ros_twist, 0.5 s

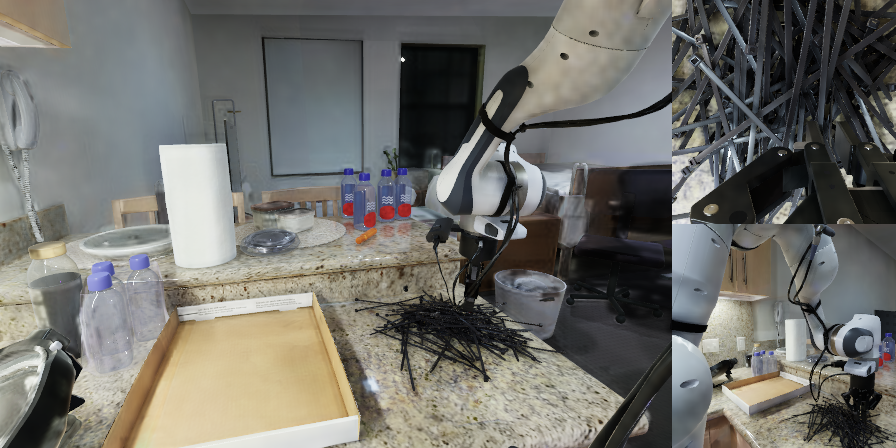R 518 -153 42, 5 4 -100, 65 -76 0, 17. Camera 14 425 408, 87 -43 -24, -45 -89 -2

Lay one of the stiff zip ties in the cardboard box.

twist: {linear: {x: 0.000, y: 0.000, z: 0.000}, angular: {x: 0.00, y: 0.00, z: 0.00}}
gripper: {position: 0.000}
